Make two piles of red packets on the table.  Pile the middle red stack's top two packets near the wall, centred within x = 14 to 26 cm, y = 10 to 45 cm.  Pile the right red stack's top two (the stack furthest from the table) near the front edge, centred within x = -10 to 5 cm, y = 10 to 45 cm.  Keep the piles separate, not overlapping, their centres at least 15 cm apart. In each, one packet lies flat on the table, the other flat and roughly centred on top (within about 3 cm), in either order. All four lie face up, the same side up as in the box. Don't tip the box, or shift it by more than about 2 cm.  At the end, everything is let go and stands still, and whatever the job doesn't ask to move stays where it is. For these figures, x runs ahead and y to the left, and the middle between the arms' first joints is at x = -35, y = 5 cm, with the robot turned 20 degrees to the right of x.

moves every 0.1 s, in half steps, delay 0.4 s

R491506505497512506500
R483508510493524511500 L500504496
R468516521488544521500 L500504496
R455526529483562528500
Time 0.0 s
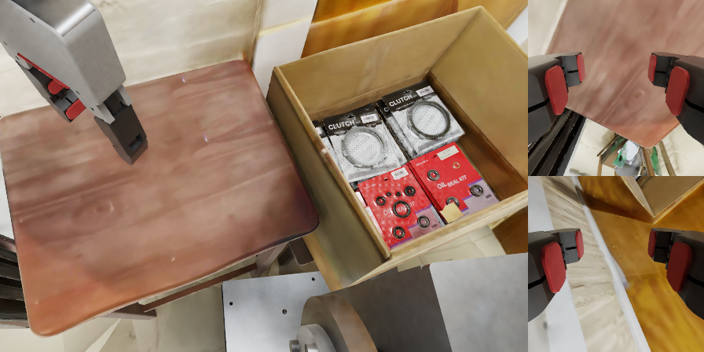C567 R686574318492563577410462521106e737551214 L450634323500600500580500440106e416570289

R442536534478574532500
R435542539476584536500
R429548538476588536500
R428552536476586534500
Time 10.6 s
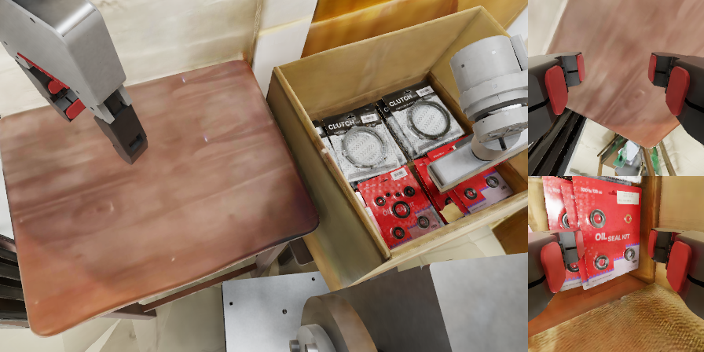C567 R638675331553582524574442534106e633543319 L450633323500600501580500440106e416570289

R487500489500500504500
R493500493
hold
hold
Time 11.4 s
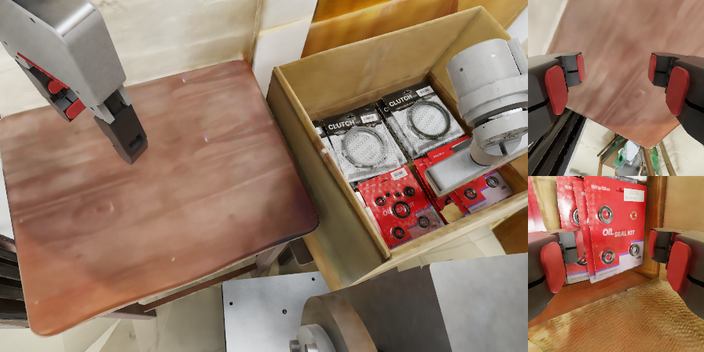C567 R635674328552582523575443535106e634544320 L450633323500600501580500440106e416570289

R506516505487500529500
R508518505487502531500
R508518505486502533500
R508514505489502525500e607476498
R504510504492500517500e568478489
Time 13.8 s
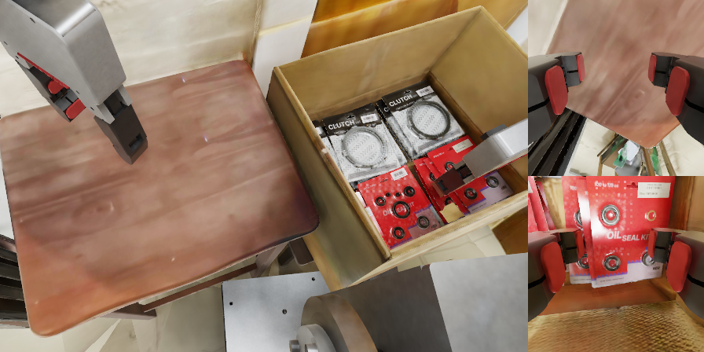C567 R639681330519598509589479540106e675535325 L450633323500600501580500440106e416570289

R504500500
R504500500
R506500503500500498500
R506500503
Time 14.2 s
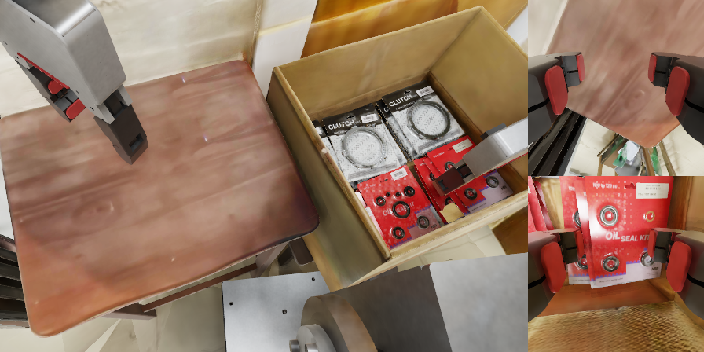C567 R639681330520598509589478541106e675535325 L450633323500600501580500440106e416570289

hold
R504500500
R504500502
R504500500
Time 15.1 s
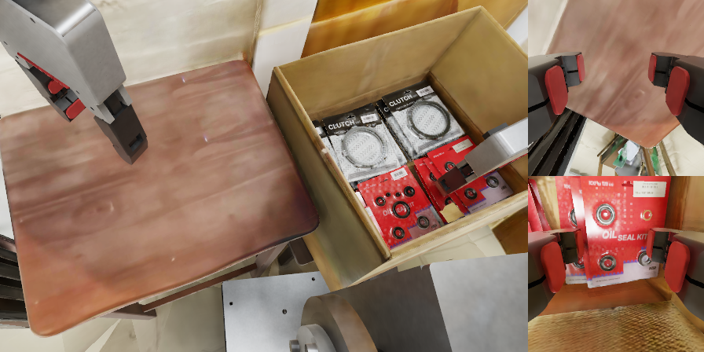C567 R640681330520598509589478541106e675535325 L450633323500600501580500440106e416570289

R500500500
R500500500
hold
hold
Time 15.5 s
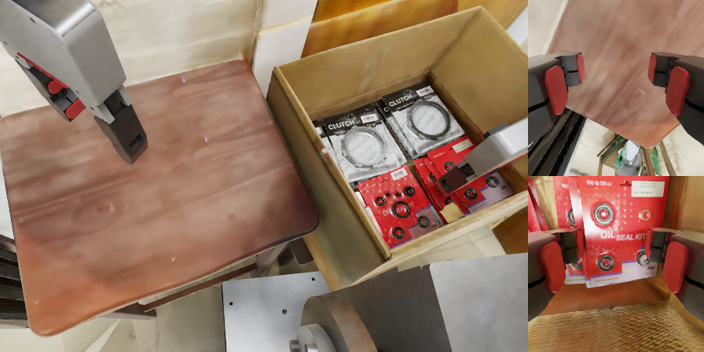C567 R641681331521597509588477541106e675535325 L450633323500600501580500440106e416570289

hold
R496500498
R491500495
R487500492
R483500490
R487502492
R492504495
R496506498
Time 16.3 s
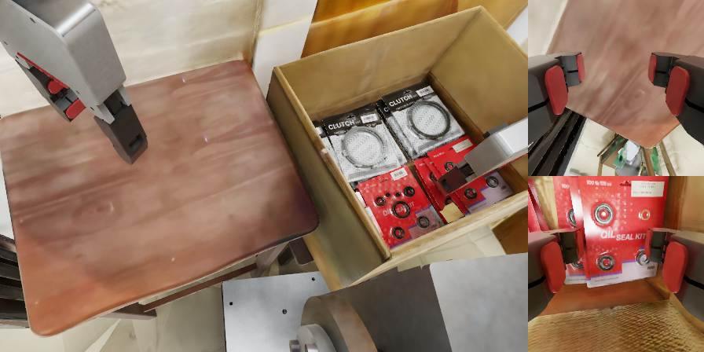C567 R641681330521597509588477541106e674535325 L450633323500600501580500440106e416570289

R498508500
R502504502
R504502502
R506502503
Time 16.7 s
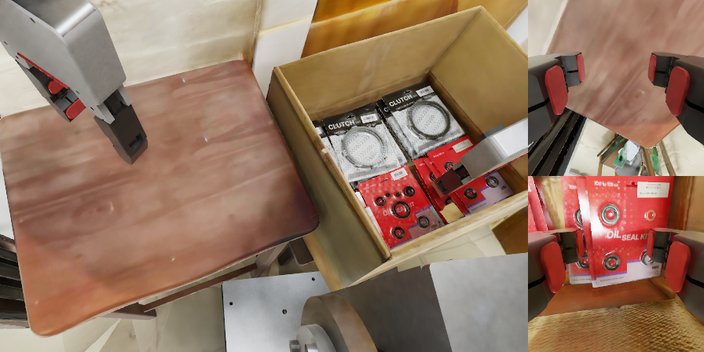C567 R639681329522597509588476540106e672535325 L450633323500600501580500440106e416570289

R508500505
R508498505502498500500
R508498505502498498500
R508500503
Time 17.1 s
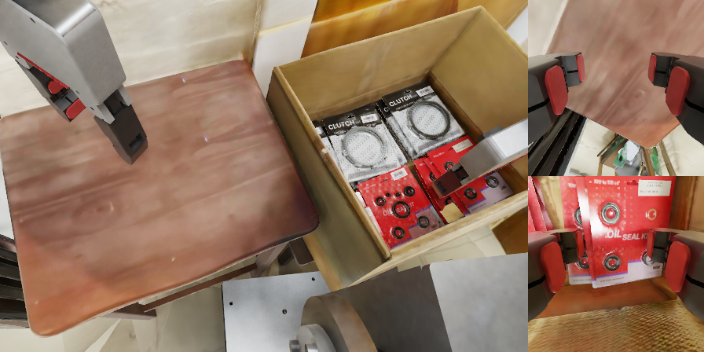C567 R639682329522597509589476540106e672536325 L450633323500600501580500440106e416570289

R508500505502500498500
R508498503
R506498503500500498500
hold
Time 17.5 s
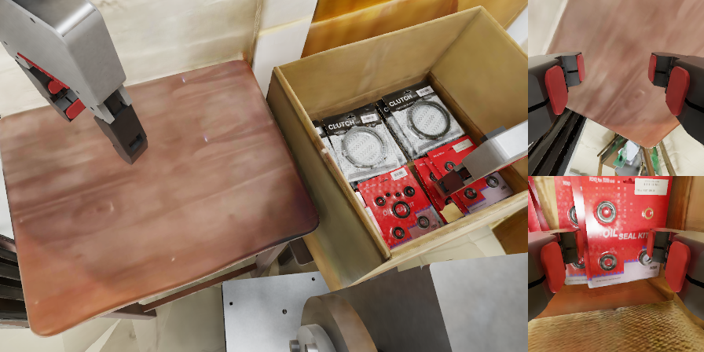C567 R640682330522597510588476541106e673535325 L450633323500600501580500440106e416570289

hold
hold
hold
R494502497
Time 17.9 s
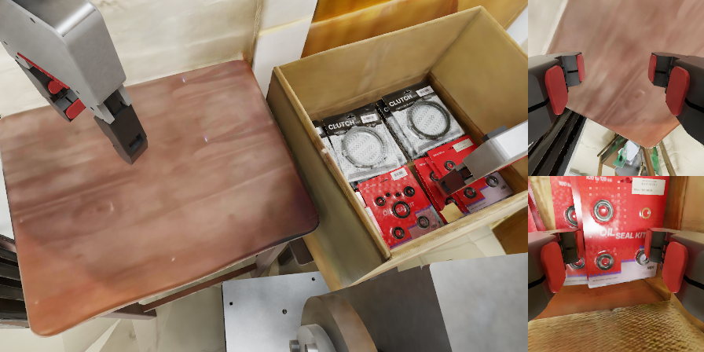C567 R642682330523597510588475541106e672535325 L450633323500600501580500440106e416570289

R489504495
R492504497
R498504500
hold
R500502500500502498500
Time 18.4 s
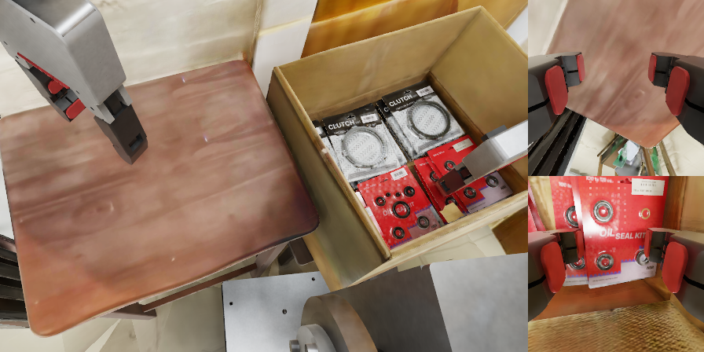C567 R641682330523597511588474540106e672535325 L450633323500600501580500440106e416570289

R504500502
R508500503500500498500
R510500503
R511500505502500496500
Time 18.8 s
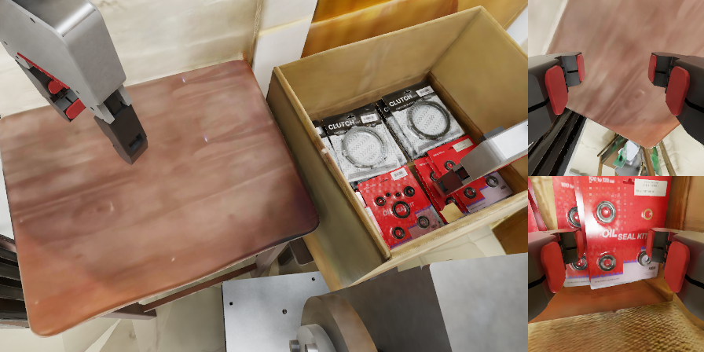C567 R641682330524597511588474540106e671536325 L450633323500600501580500440106e416570289

R509500505
R506498503
R504500500
hold
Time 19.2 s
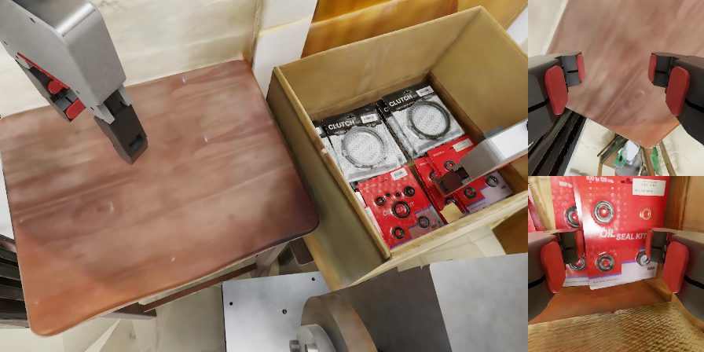C567 R642682331525596511587473540106e670536325 L450633323500600501580500440106e416570289

hold
hold
R502496500500500498500
R504494500502500496500
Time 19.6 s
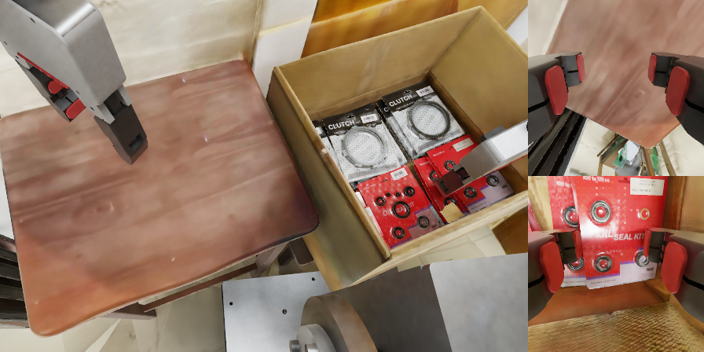C567 R642683331525596512587472540106e669536325 L450633323500600501580500440106e416570289

R504490500503502492500
R502486502503502492500
R502482500505500491500
R502480500506500487500
R500478500508500485500
R498476500508500483500
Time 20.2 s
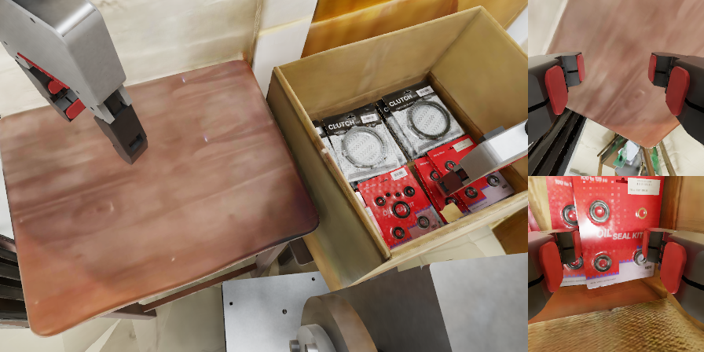C567 R642681331528595513586469540106e666535325 L450633323500600501580500440106e416570289

R498476500508500483500
R500476500508500483500
R500480498508500483500
R500480498508500485500
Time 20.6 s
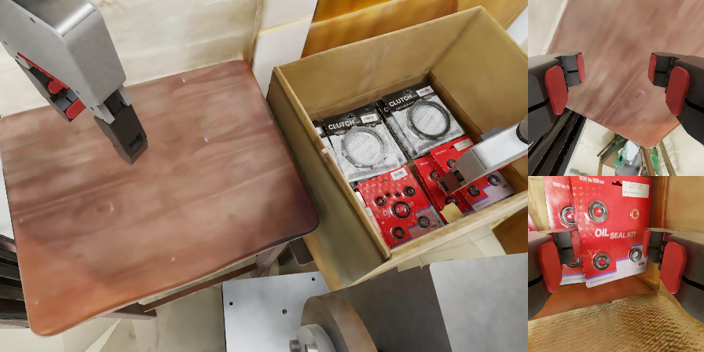C567 R642677331537591517583459538106e655534323 L450633323500600501580500440106e416570289

R500486500503500490500
R500494500501500494500
hold
hold
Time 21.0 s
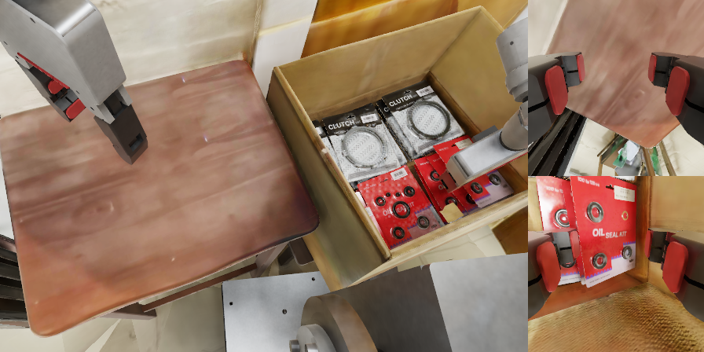C567 R642672332548585523577447535106e642535320 L450633323500600501580500440106e416570289

hold
hold
R500498498502502496500
R500494498505500492500
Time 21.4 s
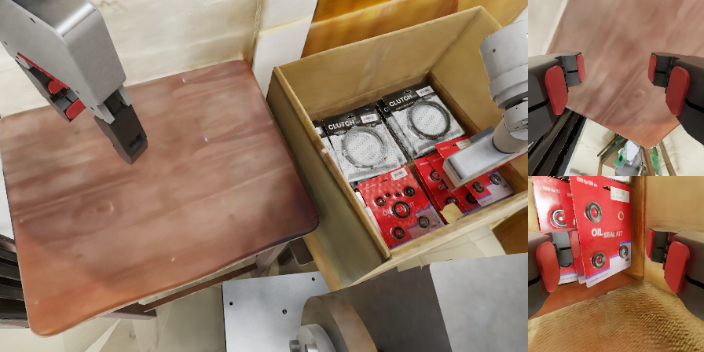C567 R642670332551583524575444535106e637536319 L450633323500600501580500440106e416570289

R498490498505500489500
R498486498508500485500
R500484498508500485500e457538489
R498486500506500487500e466540494
R498486498506500487500
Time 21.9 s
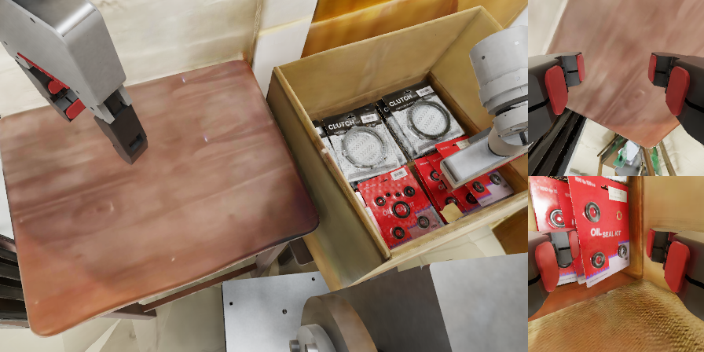C567 R642669332554580525573440533106e634538318 L450633323500600501580500440106e416570289

R498484498506500487500
R500484498505500491500
R498488498503500492500
R500490500e505544513
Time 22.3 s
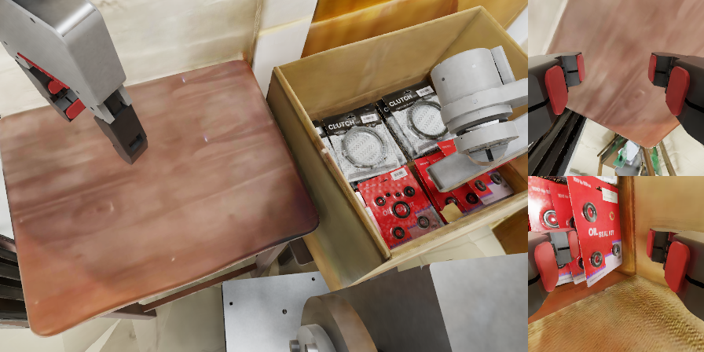C567 R642666331562573529567431529106e625545315 L450633323500600501580500440106e416570289

R502490500502500496500
R504490502
R506496503e502494500
R506498503
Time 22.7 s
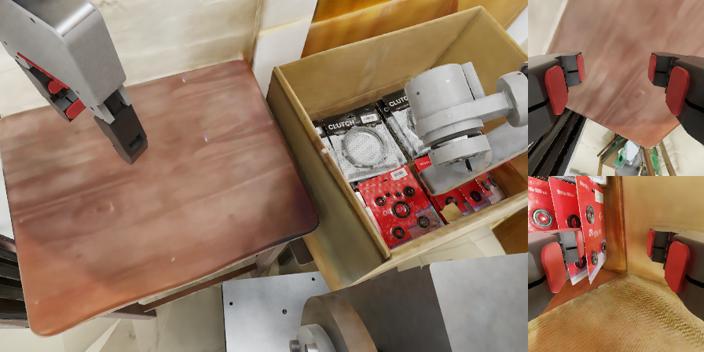C567 R642663332568567531561425527106e623554316 L450633323500600501580500440106e416570289

R506502503
R506504503
R506502503
R504502502
